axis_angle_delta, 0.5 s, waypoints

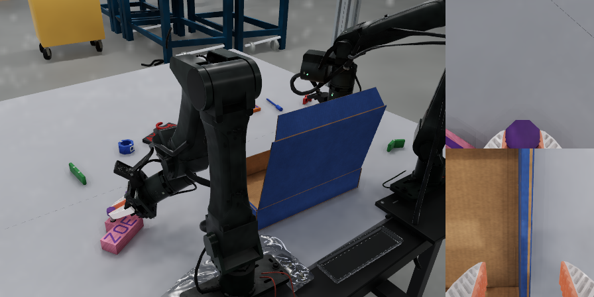R 206 -171 111, 2 -1 -100, -4 -100 1, 45. L 306 397 52, 41 77 -50, 88 -47 -1, 18. Camera -404 589 625, 71 -48 -51, -56 -83 0

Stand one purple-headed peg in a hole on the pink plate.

right position: 0.1 0.1 0.0; rotation: -0.60 0.80 0.00 0.3; gripper: 4.5
left position: -0.1 -0.1 -0.8; rotation: -0.58 0.63 0.52 0.4; gripper: 0.4
